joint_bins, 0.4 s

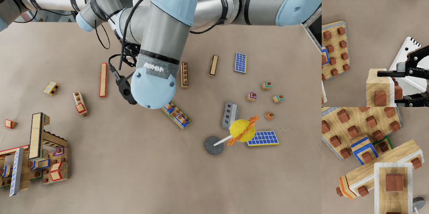R joints 10 -65 110 -55 61 -115, 379 -7 197, 62 47 -62, -32 88 35, 32. L joints -45 -165 -61 -27 -148 47, 445 23 270, -72 3 -70, -62 -48 62, 31. Camera 800 5 697, -43 7 -90, 6 100 5

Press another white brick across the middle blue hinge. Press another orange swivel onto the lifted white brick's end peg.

128 128 128 128 128 128 0 133 122 143 111 127 119 0
